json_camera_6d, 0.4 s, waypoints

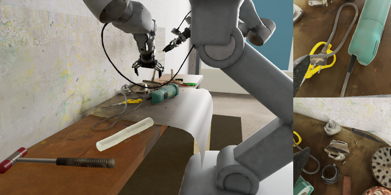R 104 -276 1394, -80 60 9, -7 -25 97, 100. L 11 -96 1131, 6 61 79, 98 13 -18, 100. Camera 325, 0 -97 -25
{"right": {"position": [0.104, -0.276, 1.394], "rotation": [-0.601, -0.762, -0.241, -0.073, -0.248, 0.966], "gripper": 0.100}, "left": {"position": [0.011, -0.096, 1.131], "rotation": [0.213, -0.784, 0.583, 0.975, 0.135, -0.176], "gripper": 0.100}}

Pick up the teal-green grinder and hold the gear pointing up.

{"right": {"position": [0.104, -0.276, 1.394], "rotation": [-0.601, -0.762, -0.241, -0.073, -0.248, 0.966], "gripper": 0.100}, "left": {"position": [0.100, -0.109, 1.229], "rotation": [0.516, -0.688, 0.510, 0.807, 0.191, -0.559], "gripper": 0.100}}
